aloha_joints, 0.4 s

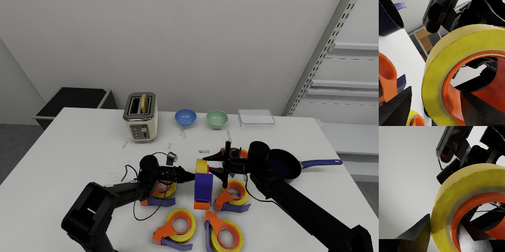R joints 24 88 61 18 -65 122, 291 -13 246, 5 100 -3, -61 1 -79, 27. L joints -23 96 43 63 70 -69, 280 15 165, -8 -100 3, -44 6 89, 50. Camera -65 38 802, 70 2 -72, 4 -100 2
[-0.407, 1.673, 0.747, 1.096, 1.219, -1.198, 0.57, 0.427, 1.531, 1.062, 0.307, -1.138, 2.130, 0.31]

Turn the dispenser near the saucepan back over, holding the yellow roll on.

[-0.441, 1.685, 0.768, 1.072, 1.179, -1.185, 0.56, 0.428, 1.526, 1.074, 0.328, -1.164, 2.133, 0.00]
